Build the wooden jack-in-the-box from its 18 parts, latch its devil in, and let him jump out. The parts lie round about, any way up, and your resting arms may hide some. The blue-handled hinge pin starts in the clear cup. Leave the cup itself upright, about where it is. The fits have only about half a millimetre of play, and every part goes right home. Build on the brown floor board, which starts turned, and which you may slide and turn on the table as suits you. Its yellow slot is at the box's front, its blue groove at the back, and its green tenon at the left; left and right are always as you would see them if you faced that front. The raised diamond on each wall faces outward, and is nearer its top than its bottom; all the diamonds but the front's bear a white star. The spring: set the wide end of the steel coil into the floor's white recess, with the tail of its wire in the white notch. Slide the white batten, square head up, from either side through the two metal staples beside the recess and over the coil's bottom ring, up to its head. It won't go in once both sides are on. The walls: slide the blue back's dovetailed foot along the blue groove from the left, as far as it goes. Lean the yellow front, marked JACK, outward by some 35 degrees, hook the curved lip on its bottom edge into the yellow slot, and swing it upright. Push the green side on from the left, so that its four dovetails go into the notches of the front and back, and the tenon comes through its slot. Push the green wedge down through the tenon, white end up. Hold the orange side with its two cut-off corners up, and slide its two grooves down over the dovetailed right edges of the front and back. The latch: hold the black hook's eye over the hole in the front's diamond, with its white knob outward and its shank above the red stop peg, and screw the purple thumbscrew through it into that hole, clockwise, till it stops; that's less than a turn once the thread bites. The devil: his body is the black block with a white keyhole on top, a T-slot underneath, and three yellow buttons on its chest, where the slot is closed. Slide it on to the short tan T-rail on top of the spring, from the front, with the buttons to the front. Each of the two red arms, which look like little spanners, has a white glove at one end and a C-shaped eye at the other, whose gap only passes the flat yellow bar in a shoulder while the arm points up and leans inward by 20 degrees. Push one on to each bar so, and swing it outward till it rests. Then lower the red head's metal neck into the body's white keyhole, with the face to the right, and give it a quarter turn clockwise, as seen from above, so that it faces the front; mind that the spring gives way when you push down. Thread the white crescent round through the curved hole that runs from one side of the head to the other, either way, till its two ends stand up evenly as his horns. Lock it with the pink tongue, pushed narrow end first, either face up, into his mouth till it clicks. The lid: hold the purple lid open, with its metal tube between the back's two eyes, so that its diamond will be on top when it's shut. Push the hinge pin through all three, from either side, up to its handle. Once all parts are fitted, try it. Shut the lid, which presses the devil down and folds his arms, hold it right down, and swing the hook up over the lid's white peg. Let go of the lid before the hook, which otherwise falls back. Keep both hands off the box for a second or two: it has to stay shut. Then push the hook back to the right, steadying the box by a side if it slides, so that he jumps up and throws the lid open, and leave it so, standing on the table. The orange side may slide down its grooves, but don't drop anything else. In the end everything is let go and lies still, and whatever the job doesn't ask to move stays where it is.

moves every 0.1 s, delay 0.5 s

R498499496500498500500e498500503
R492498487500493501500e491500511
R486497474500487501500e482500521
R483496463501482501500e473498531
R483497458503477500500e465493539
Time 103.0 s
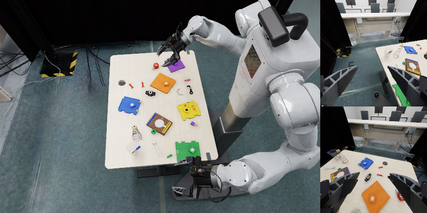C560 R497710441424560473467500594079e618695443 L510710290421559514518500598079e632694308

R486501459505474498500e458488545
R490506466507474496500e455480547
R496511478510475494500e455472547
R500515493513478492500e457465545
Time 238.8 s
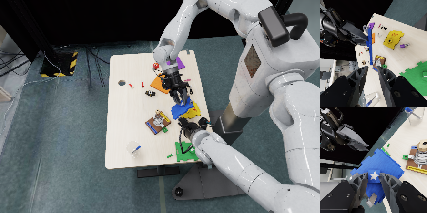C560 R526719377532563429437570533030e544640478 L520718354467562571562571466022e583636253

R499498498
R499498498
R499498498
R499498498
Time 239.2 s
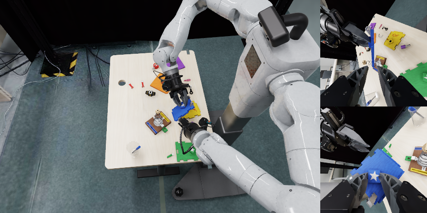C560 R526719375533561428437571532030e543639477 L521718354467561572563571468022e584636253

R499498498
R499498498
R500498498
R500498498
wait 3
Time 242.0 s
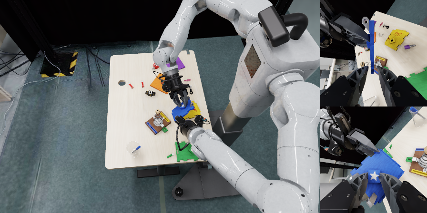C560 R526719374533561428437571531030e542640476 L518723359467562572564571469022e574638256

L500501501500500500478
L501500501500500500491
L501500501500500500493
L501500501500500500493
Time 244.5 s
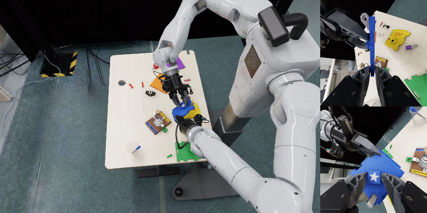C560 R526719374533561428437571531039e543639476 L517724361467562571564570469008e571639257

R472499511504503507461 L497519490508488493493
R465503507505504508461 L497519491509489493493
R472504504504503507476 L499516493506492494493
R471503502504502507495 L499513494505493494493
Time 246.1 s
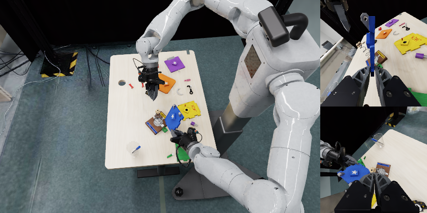C560 R488718384504579438424543550000e537634471 L512741352452547574583552521008e571650259

R501527502501501500500 L499509496505496497493
R501527502 L499510496505496497493
R500532501 L497510496508495495493
R501541502501500500500 L497514493508494494493
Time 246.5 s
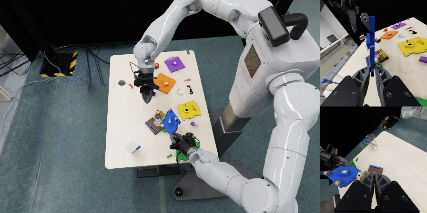C560 R481727384498581441423536552000e534637467 L510746350448542574584541536008e570654261

R502529502 L499510495505496496493
R502528501 L499511496507496496493
R500531499501501500500 L497512495509495494493
R502534500 L498515494508495494493
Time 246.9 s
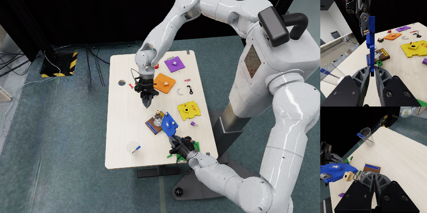C560 R480739384496581441423535553000e532642464 L509749348445538574583532545008e569658263

R503521501 L499508496505497497493
R501516499 L498509497505497497493
R500516496501500501500 L496510497507496496493
R502517495 L497511497507497496493
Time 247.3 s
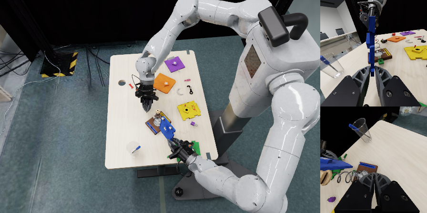C560 R479751384495581441423534554000e530648459 L508754345442534574581521554008e568662265

R502512498 L499507498505498497493e508511503
R501510498 L498505500503498498493e509509501
R501508497 L497504501502498498493
R502508496 L497503502502499499493
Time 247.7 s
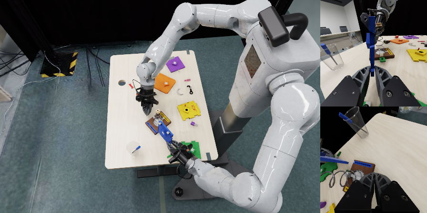C560 R479759383495581442423533555000e530653455 L507757343440530574579511560008e568666268

R501506497 L497502502502499499493
R501506498 L498502502
R501504499 L499501502e508506500
R501504498 L498501503e509506500
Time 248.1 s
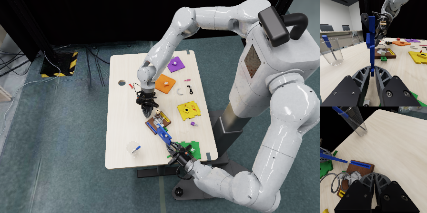C560 R479763381494582443423533555000e529656452 L506760343438528574577503563008e569670270

R501504498 L497501501
R501504497 L497500502
R501503499 L500500503
hold
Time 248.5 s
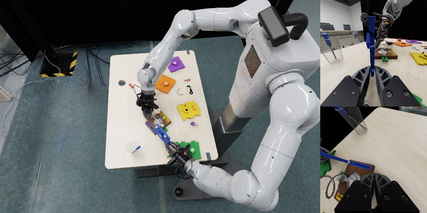C560 R479765380494582443423533555000e529658450 L505761344438527574577501564008e569671271

hold
hold
hold
hold
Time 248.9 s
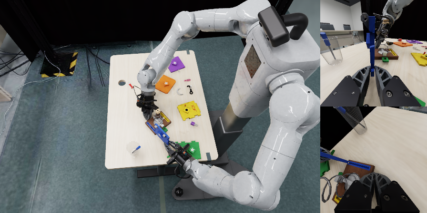C560 R479766379494582443423532555000e529659449 L504761344438527573576501564008e571673271

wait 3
L498501501500501499493
L497503502498502497493
L495501500
L497500498
L500500498
L500500498
L500501498
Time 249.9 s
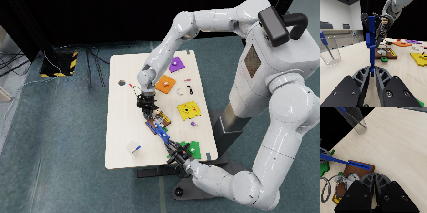C560 R479767379494582443423533555000e529659449 L504762345439528574577500563008e571673271

L498500499
L497500500
L496500502e504504501
L496500503e504505501
L496500502
L496500503
L496500503
R501500498 L496500504
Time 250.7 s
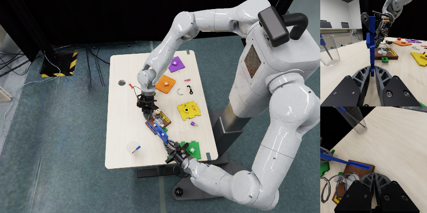C560 R479767379494582443423533555000e529659449 L503762346440530574578500563008e570672271

R502499498 L495500505
R503499497 L495499506
R503499496 L495499506
R504500495 L500500500
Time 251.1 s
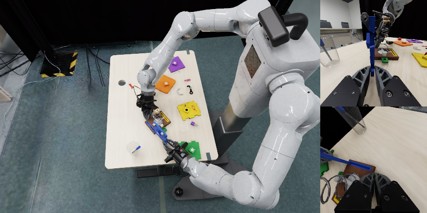C560 R479767380494582443423532555000e529659449 L502762347440530574578500563008e571673271

R505499494 L500500500
R505499494
R504499495
R504499495
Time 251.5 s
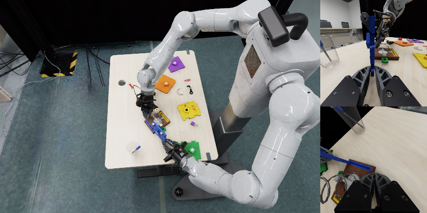C560 R478767381493582444423532556000e529659449 L500762347440530574577500563008e570673272

R504499495 L498500502
R504499495 L497500504
R504499495 L496500505
R505500494 L495499506
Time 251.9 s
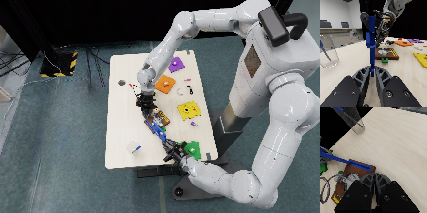C560 R478767381493582444423532556000e529659449 L500762347440530574578500563008e570674272

R505500494 L495499507
R506499493 L495499509
R506499492 L500500500
R507499491 L500500500
R507499491
R506499492
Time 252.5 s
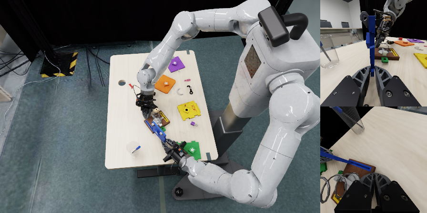C560 R477767381493583444423531556000e529659449 L500762348440530574577500563008e570674272

R506499492
R507499492 L498499503
R506499492 L496499505
R506499492 L495499506
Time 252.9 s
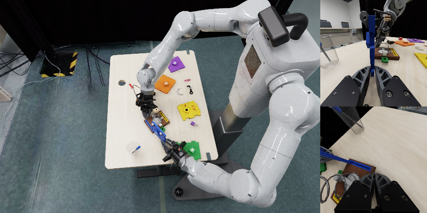C560 R477767382493583444423531556000e529659449 L499763348440530574578500563008e569674273

R507499492 L495499507
R507499492 L495498508
R508499491498498498500 L494498509
R508499490498498498500 L494497510
R508499490498498498500 L495497511
R509499488498498499500 L495496511
R509499488498498499500 L495496512
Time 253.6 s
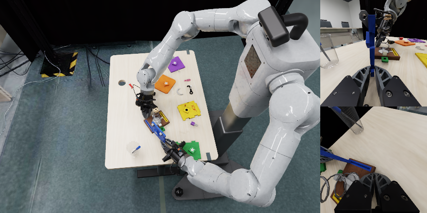C560 R477767382492583444423531556000e529659449 L499763348440531574577500563008e569674273

R510498487498498498500 L495495513
R510498486497497498500 L500500500500500500493
R511498486497497498500 L500500500
R510498486497498498500
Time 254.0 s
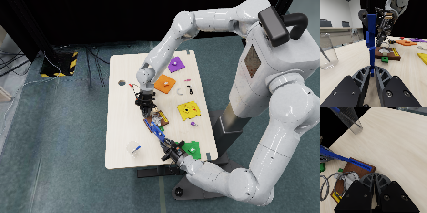C560 R476767383492583445424531557000e529659449 L497763349439531573577501564008e568675274

R509498487498498498500 L500500503
R509498487498498498500 L500500503
R509498487498498499500 L499499505
R508498487498498499500 L498499507
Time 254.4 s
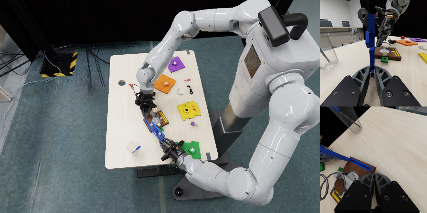C560 R476767383492583445424530557000e529659449 L497764349439532573577501564008e568675274

R508498487497498498500 L497499508
R509498487497498498500 L497498509
R509498487498498499500 L497497510
R509498486498498499500 L496497512
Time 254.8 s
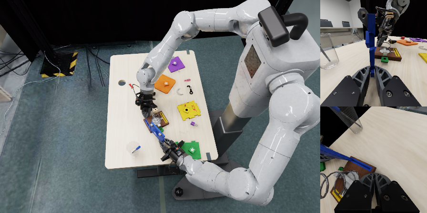C560 R477767383492583445424531557000e529659449 L497764349439531573577501564008e568675274

R509498486497498498500 L496496513
R509498486497498498500 L496495513
R509498486497498498500 L496494514
R510497485497497498500 L497494515502502501493
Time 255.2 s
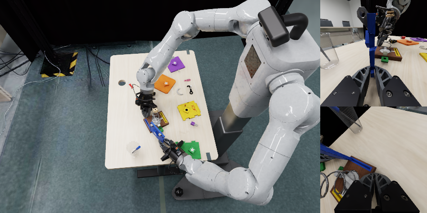C560 R477767383492583445424530557000e529659449 L496764349439532572576501565008e568675274

R510497485497497498500 L496493517502502501493
R511497484497497498500 L497493517503502501493
R511497483497497498500 L497493518503503501493
R511497482497497498500 L498492520503503501493
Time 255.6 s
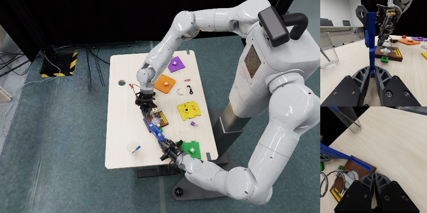C560 R476767384492583445424530557000e529659449 L495765349438533571576501565008e568675275

R511497482496498498500 L498492521503503501493
R512497481496498498500 L500500500500500500493
R512497481496497498500 L500500500
R512497481496497498500 L501499502
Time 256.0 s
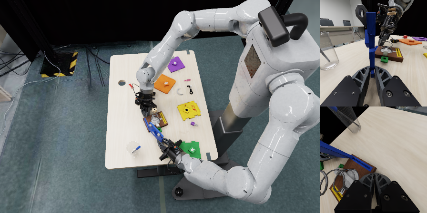C560 R476767384492584446424530557000e529659449 L494765350438533571575501566008e567676275

R508497484497498499500 L501499506
R508497484497498499500 L502499507
R508497484497498499500 L502499507
R508497484497498499500 L502499507
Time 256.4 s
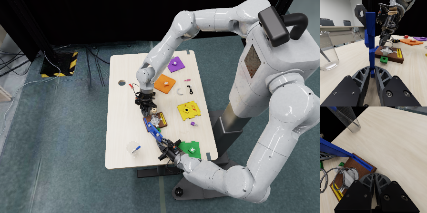C560 R476767384492584446424530557000e529658450 L493765349437533570575502566008e567676276

R508497484497498499500 L502498509
R508497484497498499500 L501498511
R508496484497498499500 L501497513
R508496484497498499500 L501497514
R508496485497498499500 L502496516502503500493
R508496485497498498500 L502496518503504500493
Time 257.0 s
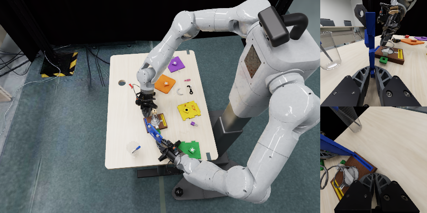C560 R477768384492583445424530557000e529659450 L493765348437533570575502567008e567676276

R508496485497498498500 L502495520503504501493
R507496484497498499500 L503494521502504501493
R507496483496498499500 L504494522503504501493
R507496483496498499500 L505493523503504500493
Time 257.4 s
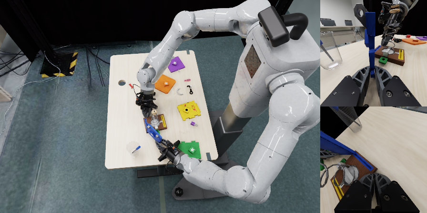C560 R477768384492584446424530557000e529659450 L492765348436534569574502568008e567676276

R507496483496498499500 L505493525503505500493
R507496483497498499500 L506492526503505501492
R507496483497498499500 L506492527504506501492
R507496483497498499500 L507491529504506501492
